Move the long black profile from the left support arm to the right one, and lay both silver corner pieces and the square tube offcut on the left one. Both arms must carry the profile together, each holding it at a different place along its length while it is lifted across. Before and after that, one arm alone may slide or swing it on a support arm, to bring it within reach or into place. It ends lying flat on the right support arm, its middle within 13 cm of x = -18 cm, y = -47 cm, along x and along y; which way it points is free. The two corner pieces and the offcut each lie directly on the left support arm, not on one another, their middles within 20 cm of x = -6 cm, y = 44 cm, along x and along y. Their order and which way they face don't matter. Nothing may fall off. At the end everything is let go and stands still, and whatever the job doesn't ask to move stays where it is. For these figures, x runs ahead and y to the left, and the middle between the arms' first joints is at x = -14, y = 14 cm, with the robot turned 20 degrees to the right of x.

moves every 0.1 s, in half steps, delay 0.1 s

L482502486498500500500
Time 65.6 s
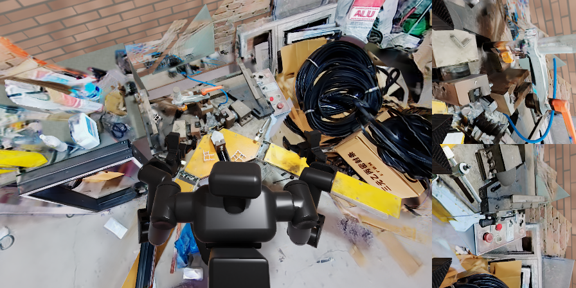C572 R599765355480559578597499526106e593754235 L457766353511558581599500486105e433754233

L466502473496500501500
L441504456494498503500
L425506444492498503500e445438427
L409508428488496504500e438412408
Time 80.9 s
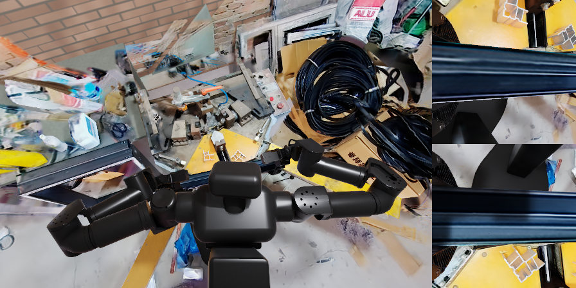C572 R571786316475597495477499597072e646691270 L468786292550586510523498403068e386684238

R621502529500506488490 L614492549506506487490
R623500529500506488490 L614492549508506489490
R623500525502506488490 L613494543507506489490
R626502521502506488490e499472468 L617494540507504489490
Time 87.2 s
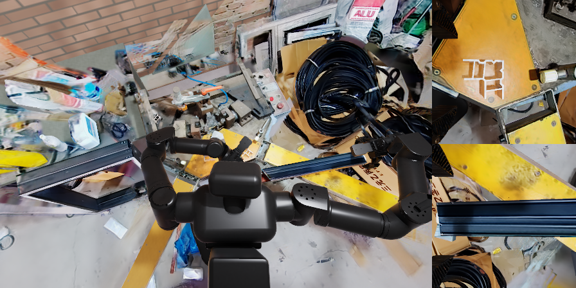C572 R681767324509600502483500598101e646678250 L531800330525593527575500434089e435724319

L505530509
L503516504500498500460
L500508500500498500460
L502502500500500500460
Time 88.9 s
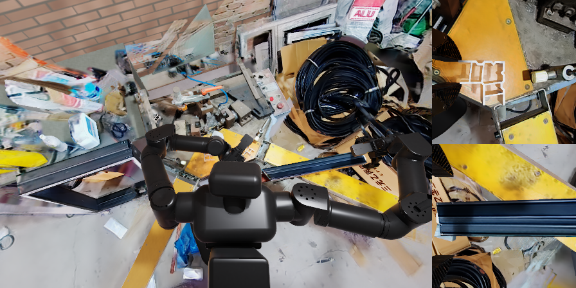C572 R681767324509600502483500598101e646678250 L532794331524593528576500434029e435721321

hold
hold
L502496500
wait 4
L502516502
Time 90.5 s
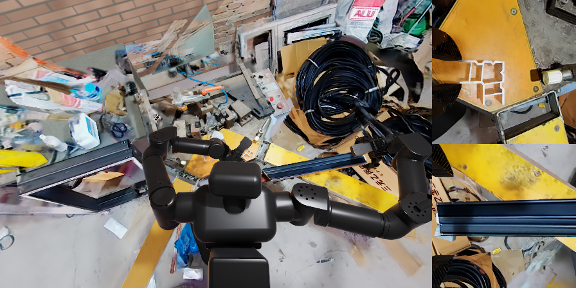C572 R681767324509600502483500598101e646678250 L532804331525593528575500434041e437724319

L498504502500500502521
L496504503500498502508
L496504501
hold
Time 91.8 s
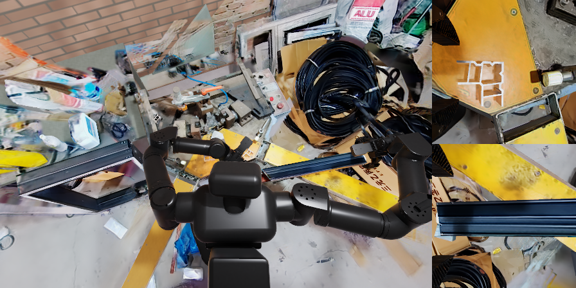C572 R681767324509600502483500598101e646678250 L533805332524593528576500435078e438724320

L541498516500500500505
L536498523
L528498526
L519498523
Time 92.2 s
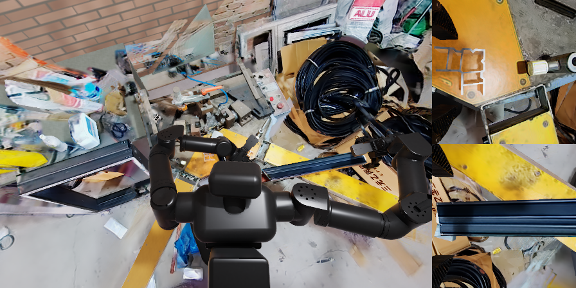C572 R681767324509600502483500598101e646678250 L540805335524593528576500435087e445724321

L517498520
L512498510500502498460
L507498503500502498460
L502498500502500500460
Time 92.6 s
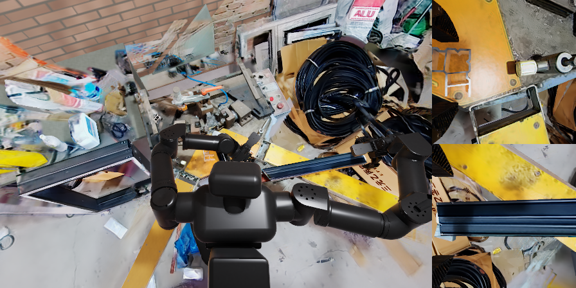C572 R681767324509600502483500598101e646678250 L543805338524593528576500435072e448723322

L502498502502500500460
L502498500500502500460
L502498498500502500460
L502498500500500500460
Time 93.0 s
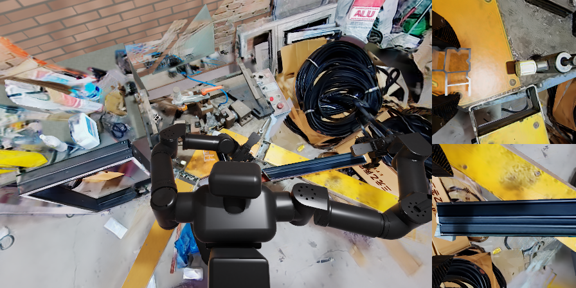C572 R681767324509600502483500598101e646678250 L543805338524593528576500434062e448723322

L500476498
L499454496
L500438498
L498436498
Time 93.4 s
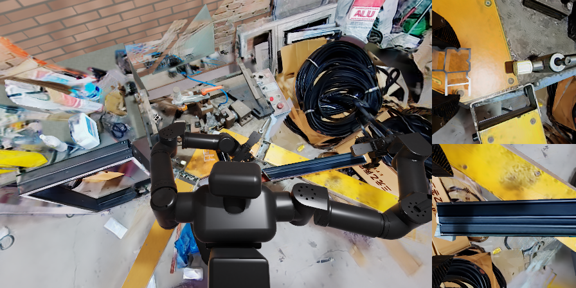C572 R681767324509600502483500598101e646678250 L543800337524593528576500435062e447722323

L498462500
L500486502
hold
hold
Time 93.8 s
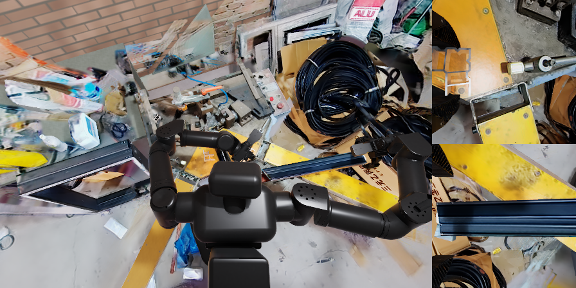C572 R681767324509600502483500598101e646678250 L543793337524593528576500435062e445719324

hold
L480498491
L465494481500504500490
L449492471500506500490
L440490464500506500490
L423490458500508500490
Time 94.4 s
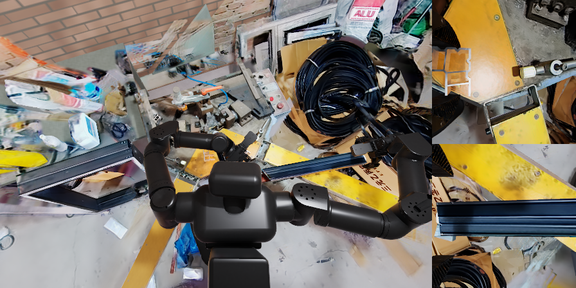C572 R681767324509600502483500598101e646678250 L535792333525593527574500433062e437718322

L414488452500510500490e412472476
L399488444500510500490e400464464
L391486445502510500490
L385488442500512500490
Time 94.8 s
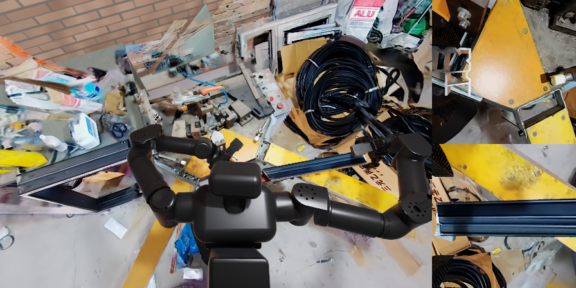C572 R681767324509600502483500598101e646678250 L516790323527593526570500428062e419713315

L387488441500512500490
L381492446500510500490
L381494446498510500490
L380498448500510500490
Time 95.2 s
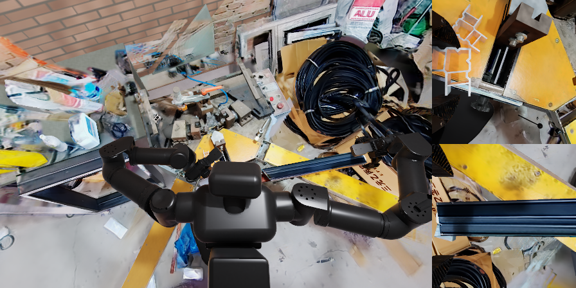C572 R681767324509600502483500598101e646678250 L492788312529593523563500422062e397705296

L380500452500510500490
L380502440498510502490
L386502435500510502490
L399504415500510502490
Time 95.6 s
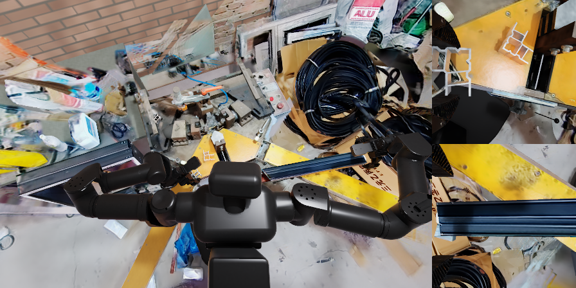C572 R681767324509600502483500598101e646678250 L468788302531592522556500417062e384691262

L407506398498508500490e546392294
L416506377496510501490e569366331
L418508362494510501490e580354382
L426512349490510501490e576364435
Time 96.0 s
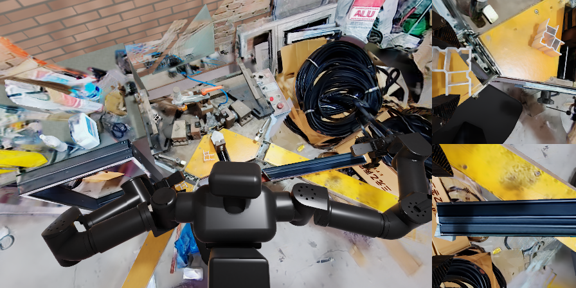C572 R681767324509600502483500598101e646678250 L451788286533592522549503413062e390672228

L433514352490508501490
L444510362494508501490
L442510365494508503490
L450510374494508501490
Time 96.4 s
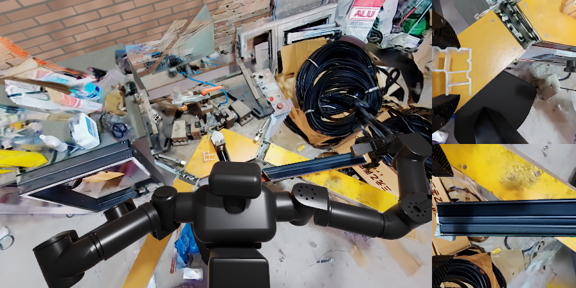C572 R681767324509600502483500598101e646678250 L439790259534592517542502409062e402652220

L451510382496508501490
L460526405498506500490e499514490
L469544424496504501490e484536488
L484552462
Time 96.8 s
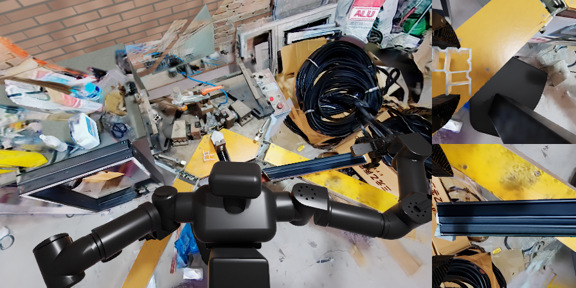C572 R681767324509600502483500598101e646678250 L430794239535593514537500407062e403651220

L493554481
L497542494
L497532496
L498516498500500502519
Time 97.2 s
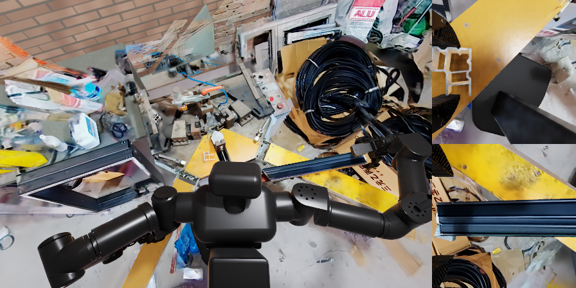C572 R681767324509600502483500598101e646678250 L429803235535593513536500407062e398659219

L497506496500500502519
L500502498500500500516
L500502500500500500507
L500500498
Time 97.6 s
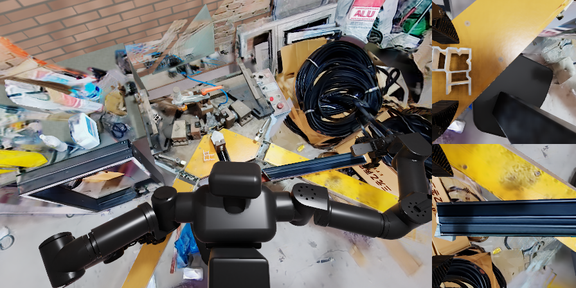C572 R681767324509600502483500598101e646678250 L429804235535593514536500407078e398661219

hold
hold
L498480498
L496460499
L501438508
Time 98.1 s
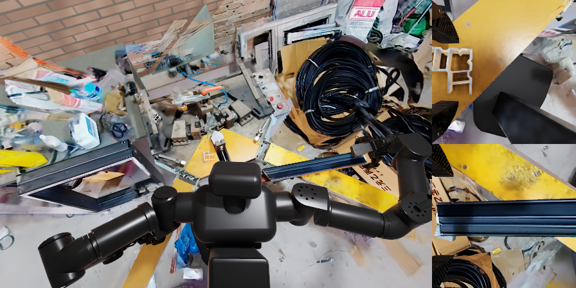C572 R681767324509600502483500598101e646678250 L429802235534593514536500407079e399658219

L505424520500504500500
L524432555500506500500
L540448583500506500500
L557466605502508498500
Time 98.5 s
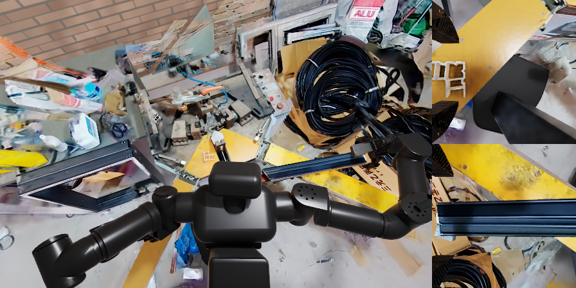C572 R681767324509600502483500598101e646678250 L431789242535593512534499406079e405647219

L558480609502508500500
L563488614504510499500e473540496
L567492616504510497500e457566498
L567496618504510497500
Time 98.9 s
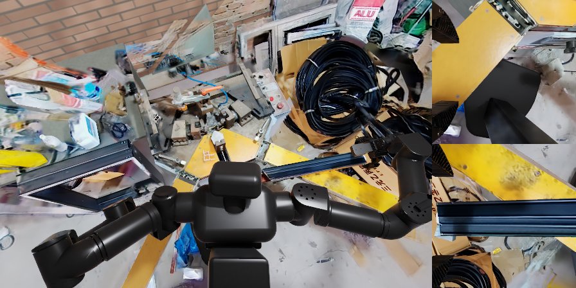C572 R681767324509600502483500598101e646678250 L442786262535593509530499404079e402651221

L567496618504510497500
L567496618504510497505
L565498616506512499505
L565498618506512499505
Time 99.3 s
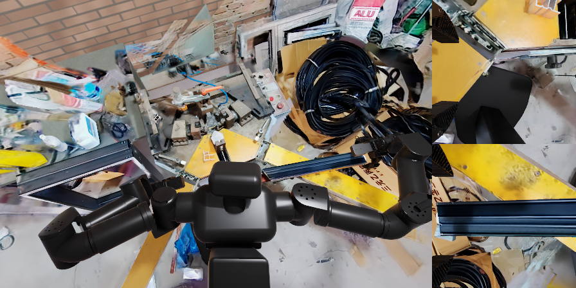C572 R681767324509600502483500598101e646678250 L454787284536593507525498403080e389673232

L565496618504510499500
L558498621506510501500
L556498623506510501500
L555500617504508501500
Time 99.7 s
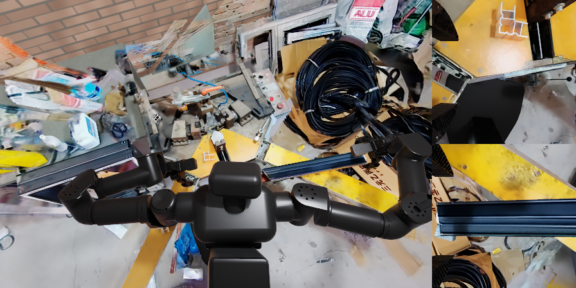C572 R681767324509600502483500598101e646678250 L468787305537593505518498402084e383692263

L552500614504508501500
L546500597502506500500
L540502581500504500500
L529502561500504500500
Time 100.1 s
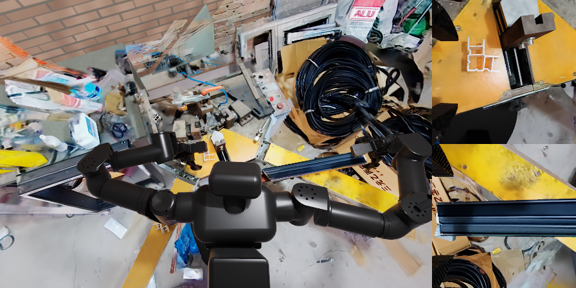C572 R681767324509600502483500598101e646678250 L478788326537593505513500401084e390697288

L523500547e525494545
L512500527e514490524
L503498510
hold
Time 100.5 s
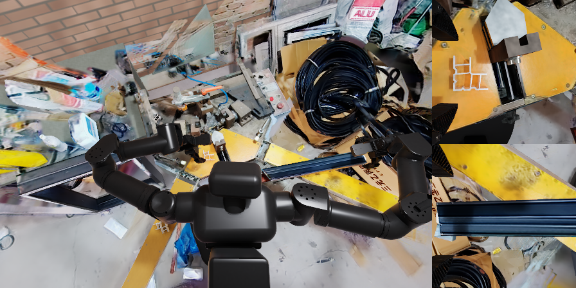C572 R681767324509600502483500598101e646678250 L482788334537593504512500401084e394697296

hold
hold
L506516499
L510532501
L516550498
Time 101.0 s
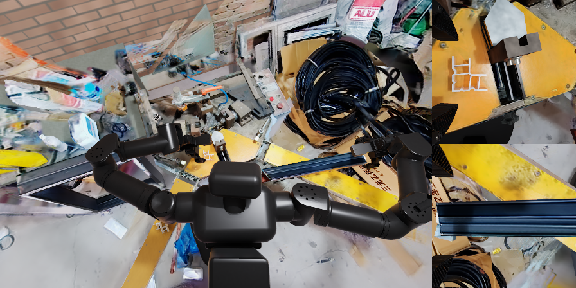C572 R681767324509600502483500598101e646678250 L482789334537593505512500401084e395698297

L518558497
L520558495
L518554497
L514542498
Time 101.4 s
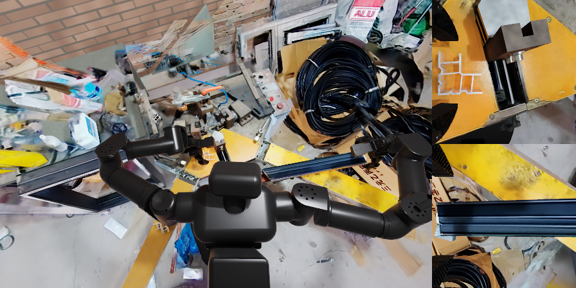C572 R681767324509600502483500598101e646678250 L486800334537593505512500401084e398703300

L510532499
L506516499500502500460
L502506500500502500460
L500502500500500500460
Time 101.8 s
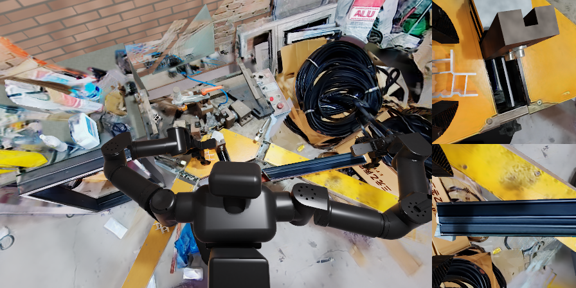C572 R681767324509600502483500598101e646678250 L488805334537593504511500401070e400706302

L500500500500500500460
L500500500500500500460
L500500500500500500460
L498478500
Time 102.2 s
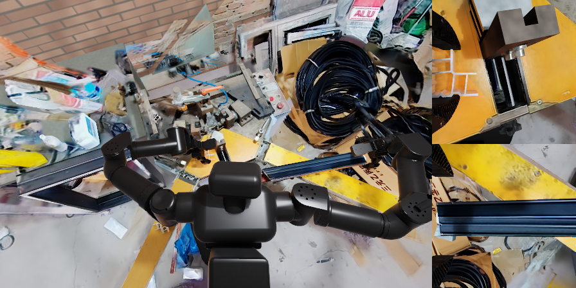C572 R681767324509600502483500598101e646678250 L488805334537593504511500401062e400705302

L496456501
L496440503
L496436503
L498460502
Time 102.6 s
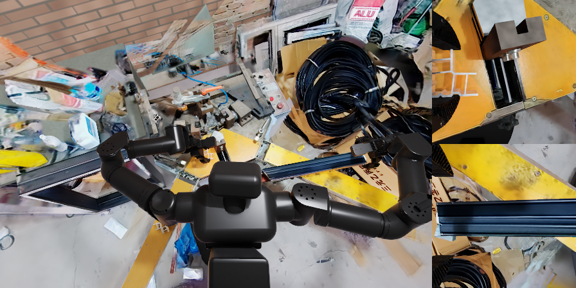C572 R681767324509600502483500598101e646678250 L487797333537593504511500401062e399702301

L500484502
hold
hold
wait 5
L490494487
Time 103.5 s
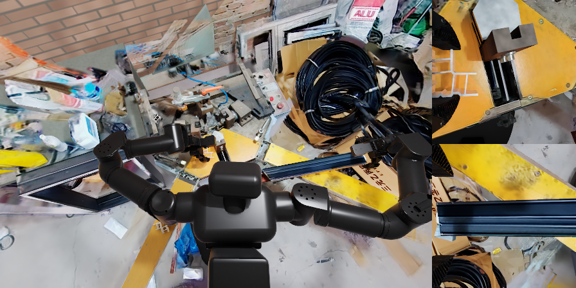C572 R681767324509600502483500598101e646678250 L487793334537593504511500401062e397700300

L478486475500498500490
L468482460500496500490
L463478453500494500490
L455476442500494500490
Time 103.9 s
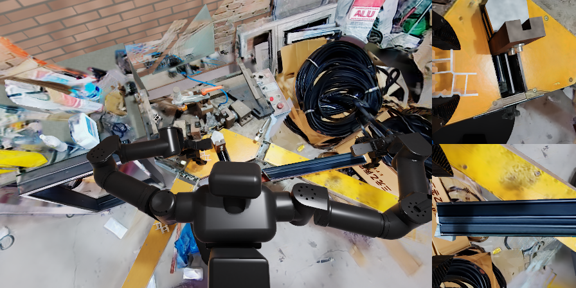C572 R681767324509600502483500598101e646678250 L482791328537593505513500401062e393698293

L448472435500494500490
L440472420500492500490
L437472412500490500490
L436476402500490500490
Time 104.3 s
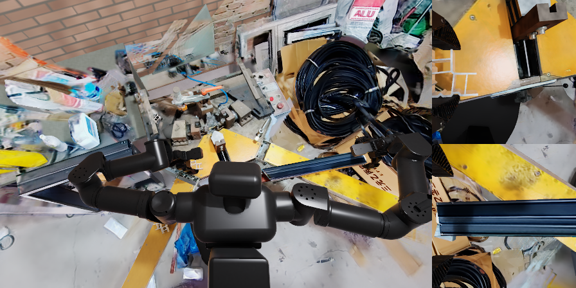C572 R681767324509600502483500598101e646678250 L470785313536593507519500402062e385693272

L437478400500490498490
L440488389498490498490
L438494388498490500490
L440504379496488501490e586380340
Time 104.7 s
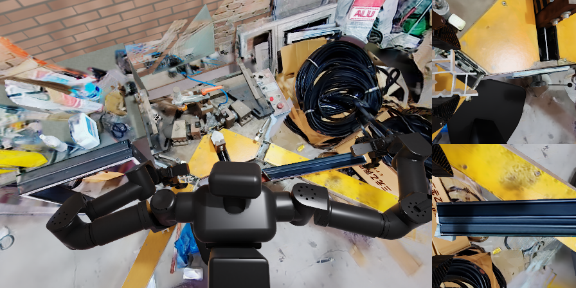C572 R681767324509600502483500598101e646678250 L457781295536593511525502403062e387681235

L438512377494488501490e599378385
L440516379494488499490
L435518382494488501490
L446538401494488501490
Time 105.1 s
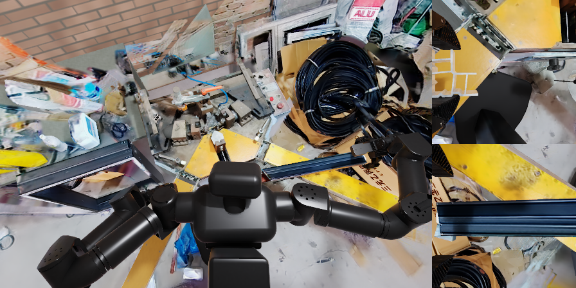C572 R681767324509600502483500598101e646678250 L445782273536592513531502405062e404659212

L456558419496490501490
L477570453
L490574475
L499564494
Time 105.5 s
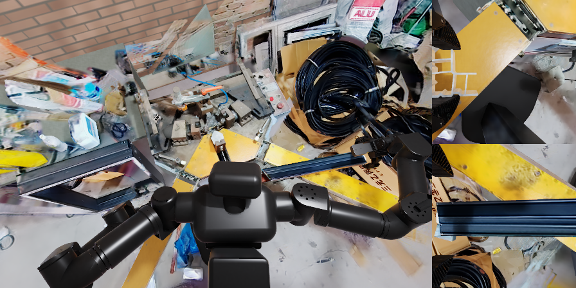C572 R681767324509600502483500598101e646678250 L438793260535593514536500407062e404658212

L499554496
L500540498
L498530498
L498516498500500500519
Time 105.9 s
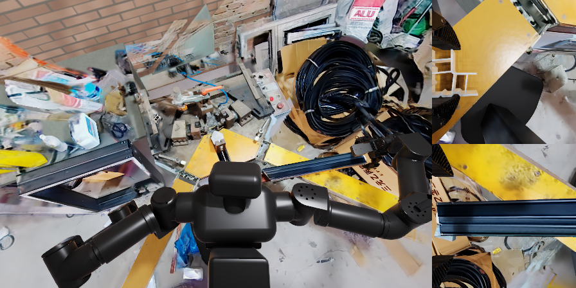C572 R681767324509600502483500598101e646678250 L438803259535593514536500407062e398667215

L498508498500500500519
L498504498500500500516
L498502498500500500508
hold
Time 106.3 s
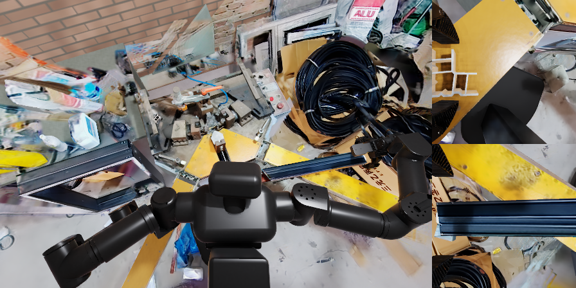C572 R681767324509600502483500598101e646678250 L438804259535593514536500407078e397669216

hold
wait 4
L498478498
L496458499
L492434511498498502500
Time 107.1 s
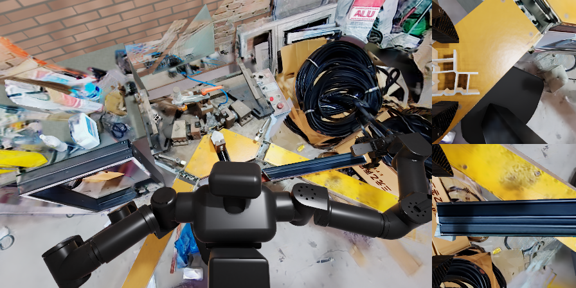C572 R681767324509600502483500598101e646678250 L438802259535593514536500407079e399666215

L488418526
L481424567499492506500
L474440599499486510500
L477454622501486510495
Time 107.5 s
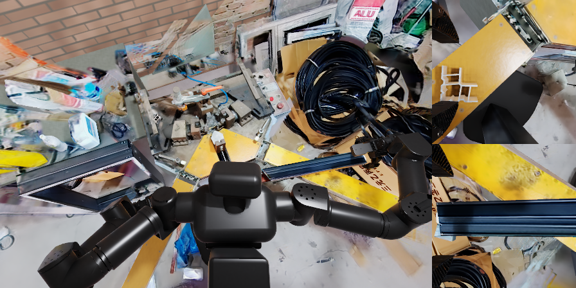C572 R681767324509600502483500598101e646678250 L434788267532594512542498409079e405659211

L476464631499486510495
L477472637499488510493
L477476639499488510500
L475480639499486510495
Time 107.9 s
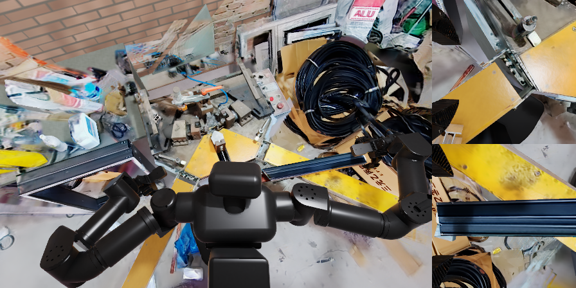C572 R681767324509600502483500598101e646678250 L429783290524596512553497415074e395672219

L472480641502486512500
L471482639499486510500
L471486637497484510500
L469488636497482510495
